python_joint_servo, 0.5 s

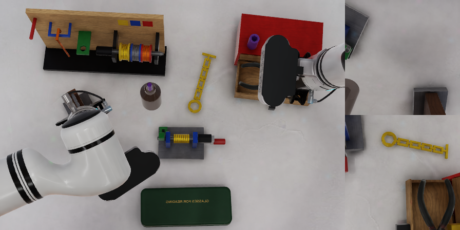R joints 61 94 -135 -47 72 57 -57, 468 -165 59, 23 11 -97, 97 -5 23, 14. L joints -43 -106 130 87 160 91 -99, 382 201 63, 37 24 -90, -54 84 0, 5. Camera 157 26 916, 26 2 -96, 7 -100 0
right.servo_j([1.058, 1.635, -2.358, -0.820, 1.263, 0.998, -0.999])
right.gripper.move(0.014)
left.servo_j([-0.743, -1.856, 2.270, 1.510, 2.787, 1.583, -1.726])
left.gripper.move(0.005)

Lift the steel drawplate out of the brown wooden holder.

right.servo_j([1.065, 1.689, -2.346, -0.684, 1.290, 0.955, -1.101])
right.gripper.move(0.000)
left.gripper.move(0.000)
